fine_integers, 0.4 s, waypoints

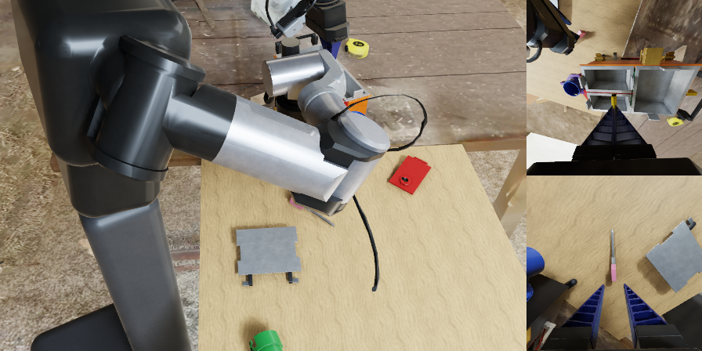R 305 -79 73, 5 -9 -99, -90 -44 0, 37. L 460 58 252, 6 -12 -99, 7 99 -12, 3. Camera -108 -718 895, 32 61 -73, 89 -46 0
30545,-7891,7282,26181,-16376,1388,3740,46014,5778,25155,971,30701,-1879,282

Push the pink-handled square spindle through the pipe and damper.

31074,-8596,1853,26186,-16389,1372,3580,45990,5770,25140,993,30709,-1887,0
